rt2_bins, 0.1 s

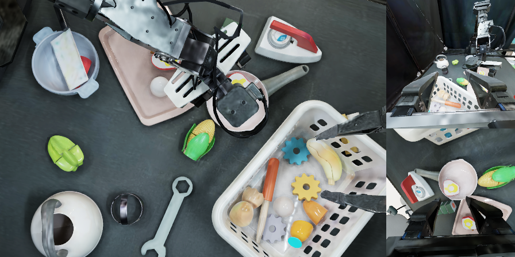R -35 23 76, -12 37 -92, 81 -51 -30, 59. L 83 179 251, 31 -95 -10, -95 -30 -8, 62. Camera 161 27 756, -14 -4 -99, -30 95 0

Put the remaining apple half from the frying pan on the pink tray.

0 128 128 126 128 128 128 15 128 128 128 128 128 128 2
